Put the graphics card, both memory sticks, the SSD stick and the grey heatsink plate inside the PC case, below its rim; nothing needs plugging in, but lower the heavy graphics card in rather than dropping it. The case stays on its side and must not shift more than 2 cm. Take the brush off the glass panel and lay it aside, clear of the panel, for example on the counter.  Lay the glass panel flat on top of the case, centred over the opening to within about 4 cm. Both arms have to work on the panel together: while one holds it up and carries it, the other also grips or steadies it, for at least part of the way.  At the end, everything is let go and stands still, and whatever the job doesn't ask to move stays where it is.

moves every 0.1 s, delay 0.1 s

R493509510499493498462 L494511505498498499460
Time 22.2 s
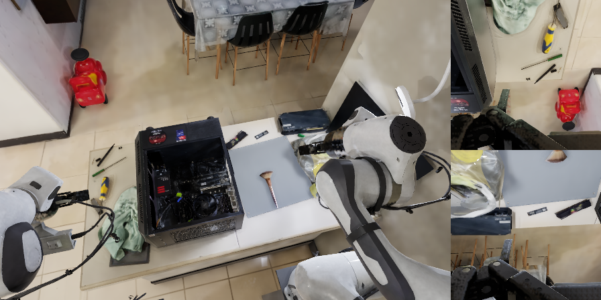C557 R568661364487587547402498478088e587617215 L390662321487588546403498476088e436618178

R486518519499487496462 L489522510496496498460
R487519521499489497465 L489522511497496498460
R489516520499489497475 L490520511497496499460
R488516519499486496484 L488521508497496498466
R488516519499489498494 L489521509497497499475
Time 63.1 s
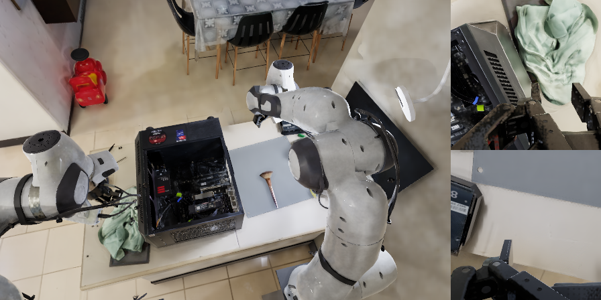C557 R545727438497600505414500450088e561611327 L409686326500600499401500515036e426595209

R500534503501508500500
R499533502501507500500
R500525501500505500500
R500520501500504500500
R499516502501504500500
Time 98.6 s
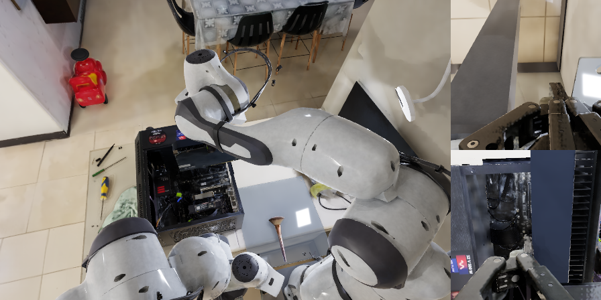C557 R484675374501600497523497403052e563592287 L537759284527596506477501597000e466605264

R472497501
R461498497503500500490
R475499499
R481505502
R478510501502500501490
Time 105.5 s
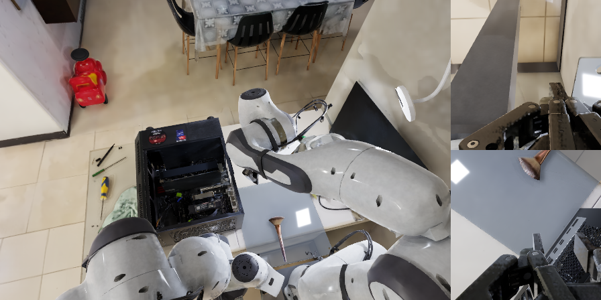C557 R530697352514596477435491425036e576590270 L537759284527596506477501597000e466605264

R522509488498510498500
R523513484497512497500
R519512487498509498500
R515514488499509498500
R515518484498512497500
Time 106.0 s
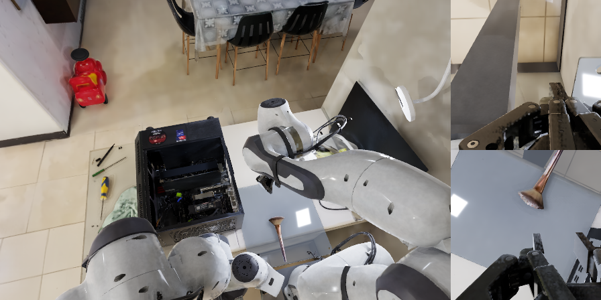C557 R542702346513595471421492439036e579590265 L537759284527596506477501597000e466605264

R514519485498509498500
R510520487499508499500
R508522483499510498500
R509525483498509498500
R507526485499508498500
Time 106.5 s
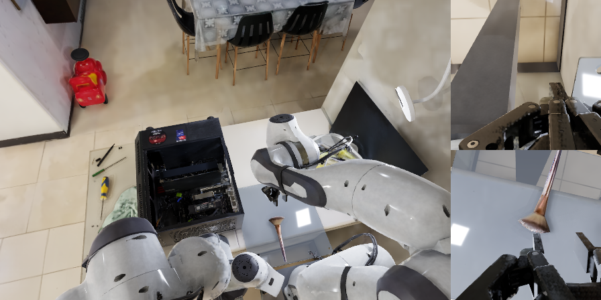C557 R549714337512593465411495455036e579591264 L537759284527596506477501597000e466605264

R504526485498509498500
R504532483498508498500
R502519491499505499500
R500518491500505499500
R501522487499507499500
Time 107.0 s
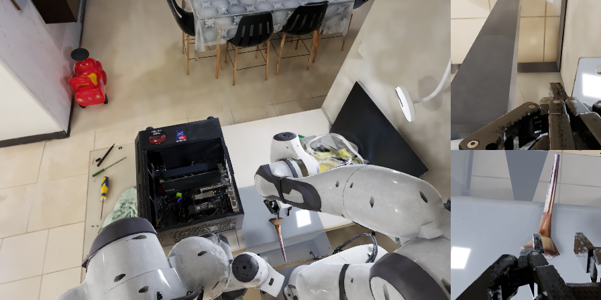C557 R552726330510592461405497468036e577590268 L537759284527596506477501597000e466605264

R503531482498508499500
R502522490499505499500
R500515494499504499500
R500514492499505499500
R501517491499504499500
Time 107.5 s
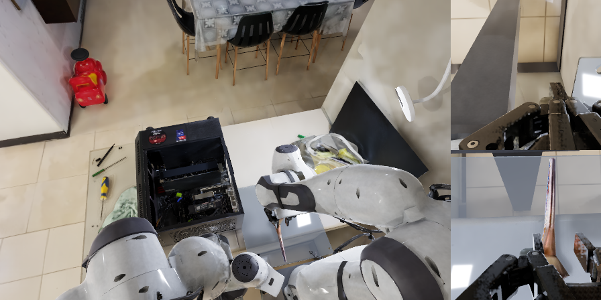C557 R553737323508591458402499478036e575590273 L537759284527596506477501597000e466605264

R501513494500503499500
R500508496
R500507496500502500500
R500508497499502500500
R500507498499502500500
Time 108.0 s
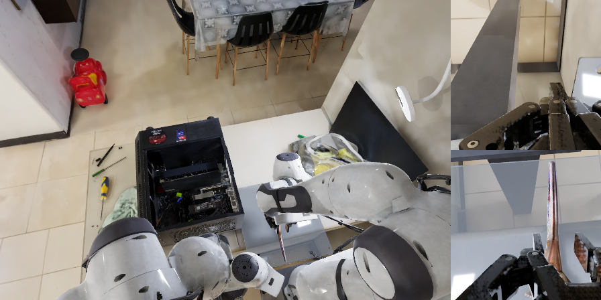C557 R554743320507590458401500483036e574590277 L537759284527596506477501597000e466605264

R500507498
R500506498500502500500
R500504498
R499502500
hold
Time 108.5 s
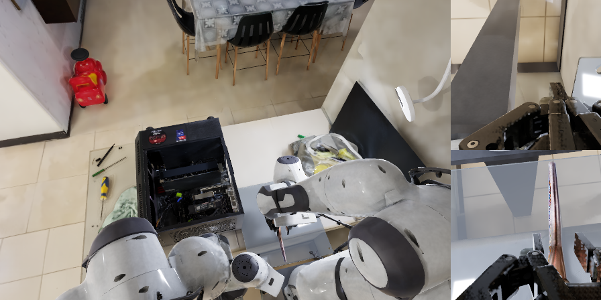C557 R554746318507590457401500486036e573590280 L537759284527596506477501597000e466605264

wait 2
R498507501
R498512500
R498511500
R498507501
R499505501
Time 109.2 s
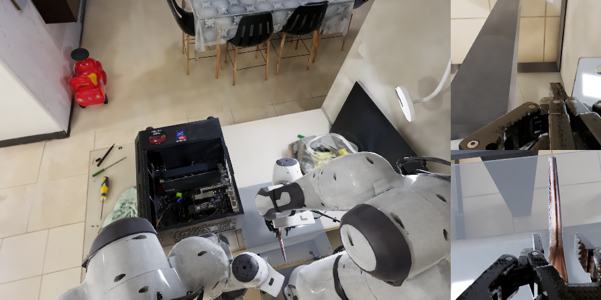C557 R554749318506590457401500486036e571591286 L537759284527596506477501597000e466605264

R499507500
R499508500
R499507500
R499507500
R499504500500499500464
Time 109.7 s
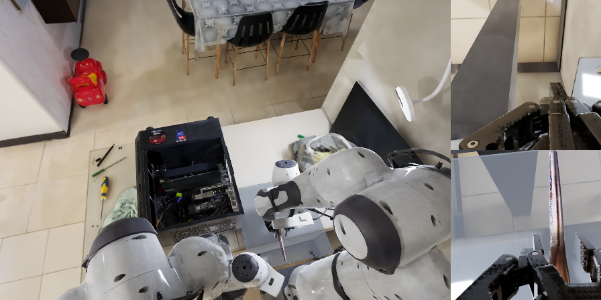C557 R554753318506590457401500486036e569591289 L537759284527596506477501597000e466605264

R499501501500499500464
R499499501500499500467
R500499500500500500476
R500500500500500500484
R500500500500500500485
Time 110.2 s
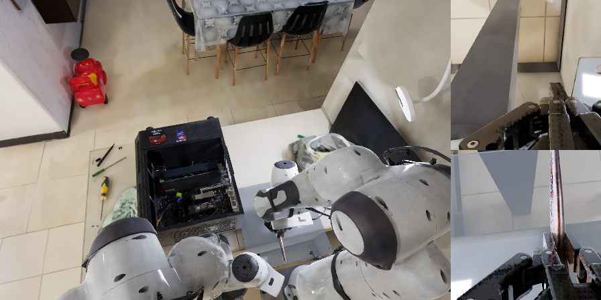C557 R553753319507590457401500485016e569592290 L537759284527596506477501597000e466605264

R500500500500500500485
hold
R497482512
R494465524
R492465532
R492481530
R492495527499499499490
R491497530
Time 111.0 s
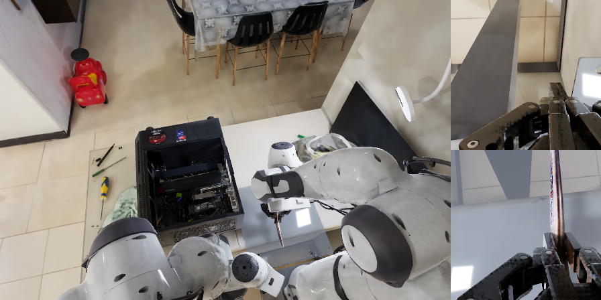C557 R549742331507590458401500485016e571591286 L537759284527596506477501597000e466605264

R490497532
R489501534499499500490
R493502523
R493500523
R492499527
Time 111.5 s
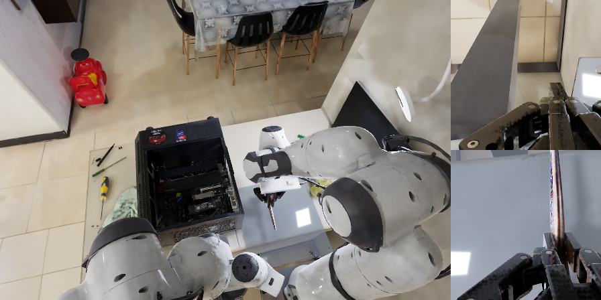C557 R544741346507590457401500483016e567594298 L537759284527596506477501597000e466605264

R488500535500499500490
R493502524
R493501523
R491499528500499500490
R488500536
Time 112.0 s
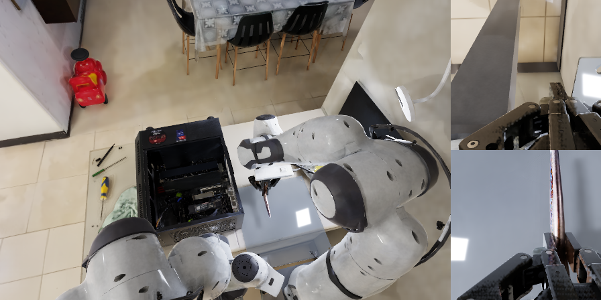C557 R539740360508590458402500482016e564597306 L537759284527596506477501597000e466605264

R492502524
R493501523499499499490
R492499528
R488500536500499500490
R492503524
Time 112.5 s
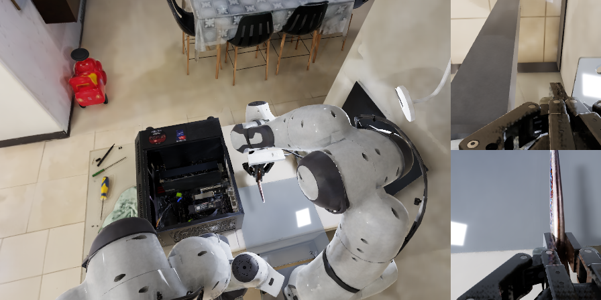C557 R533740375508590458402500481016e561603316 L537759284527596506477501597000e466605264

R493501522
R491499528500499500490
R488500536
R493502524
R493502523499499499490
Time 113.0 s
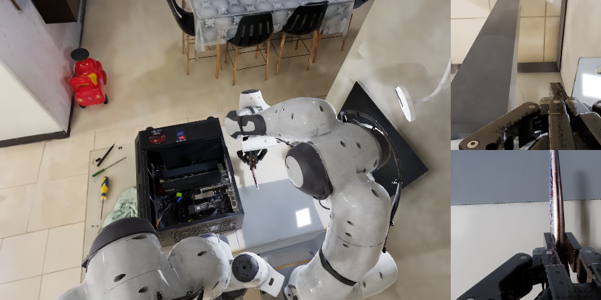C557 R528741389508590458402500480016e558611326 L537759284527596506477501597000e466605264

R491500528
R487501536
R493503523
R495507522500499500490
R493510526
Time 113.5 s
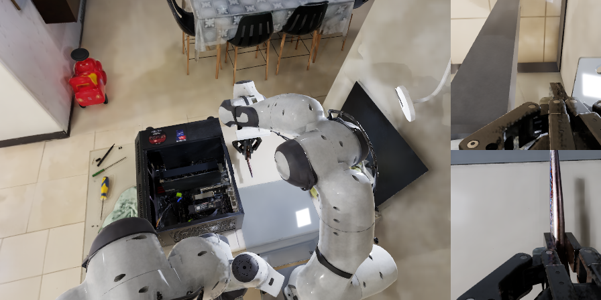C557 R523741402509590457402500479016e554620334 L537759284527596506477501597000e466605264

R491513530
R495510518
R497508512
R498509510
R498514512
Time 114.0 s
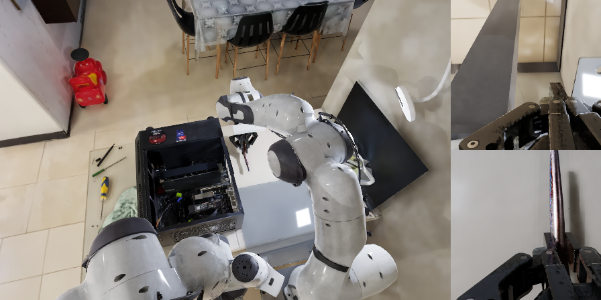C557 R520746412509590458402500478016e552630341 L537759284527596506477501597000e466605264

R498513510
R498507508
R499504506
R500506505
R500507505
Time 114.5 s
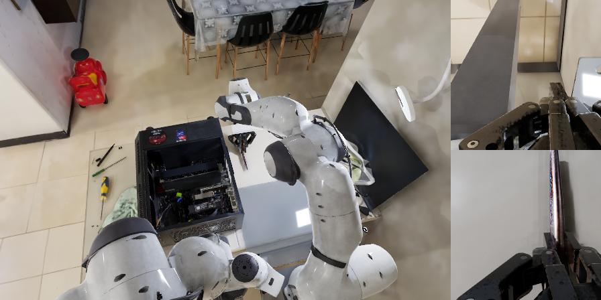C557 R519751416509590458402500478016e551636344 L537759284527596506477501597000e466605264

R499506506
R499505505500499500490
R500503503
hold
R500500501500500499521
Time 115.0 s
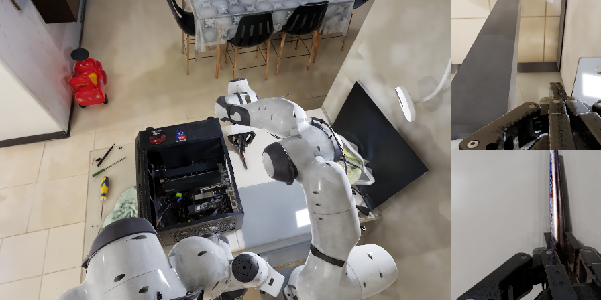C557 R518753417510590458403500477016e550640345 L537759284527596506477501597000e466605264

R500500500500500499521
R500501501500500500521
R501501501500500500512
hold
hold
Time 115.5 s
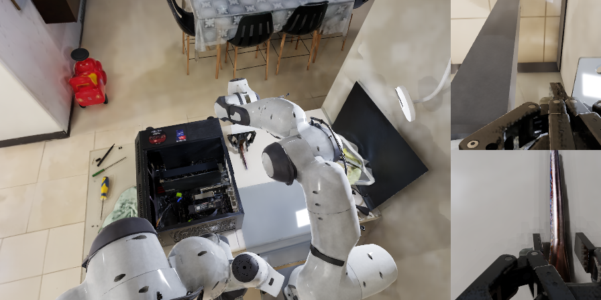C557 R519753418510590458403500477037e550640345 L537759284527596506477501597000e466605264

hold
hold
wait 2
R501485499497497503500 L500498500
R501470498495494506500 L500496499
R501466499495495506500 L500495499
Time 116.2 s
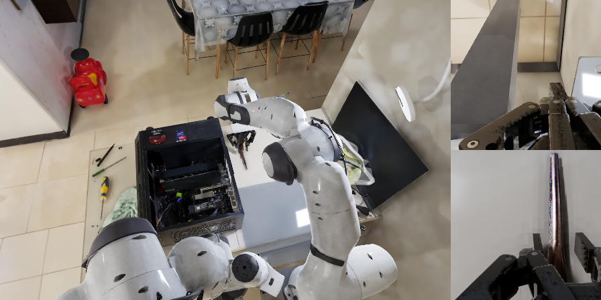C557 R518750417509589456403497474037e551640345 L537759284527596506477500597000e466605263

R504471495495494507500 L499494499
R505476492493491508500 L499494499
R510480490492490510500 L499493499
R512484489491490511500 L499493499
R514494486491490511500 L499494500
